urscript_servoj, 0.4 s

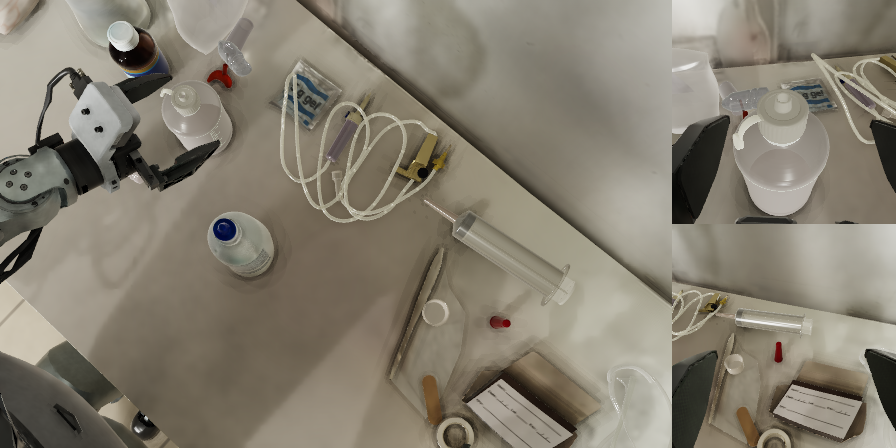R joints -5 -23 -57 -34 11 53 75, 239 -275 176, 87 39 -30, 39 -92 -6, 82. L joints 6 24 11 -47 -28 45 -1, 276 171 101, 92 -17 -35, -18 -98 1, 82. Camera 225 -96 746, 11 12 -99, 69 -73 -1
servoj([-0.0917, -0.3963, -0.9901, -0.5993, 0.1903, 0.9249, 1.3115]) # right
rq_move(0) # right
servoj([0.1103, 0.4159, 0.1900, -0.8164, -0.4950, 0.7797, -0.0216]) # left
rq_move(0) # left

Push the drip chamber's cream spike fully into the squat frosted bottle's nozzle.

servoj([-0.0756, -0.4104, -0.9849, -0.5984, 0.2260, 0.9210, 1.2786]) # right
servoj([0.0600, 0.4145, 0.1518, -0.6860, -0.4592, 0.7591, -0.0114]) # left
rq_move(124) # left
